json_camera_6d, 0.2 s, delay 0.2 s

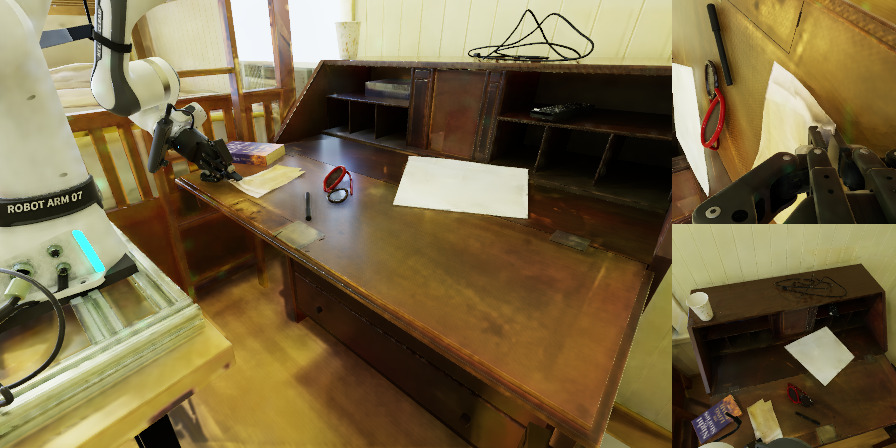R -249 -112 812, 79 61 -2, -49 64 59, 10. Camera 299, -3 -87 -49
{"arm": {"position": [-0.249, -0.112, 0.812], "rotation": [-0.375, 0.459, -0.805, -0.487, 0.641, 0.593], "gripper": 0.010}}

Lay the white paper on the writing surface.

{"arm": {"position": [-0.245, -0.113, 0.810], "rotation": [-0.371, 0.465, -0.804, -0.468, 0.654, 0.594], "gripper": 0.000}}
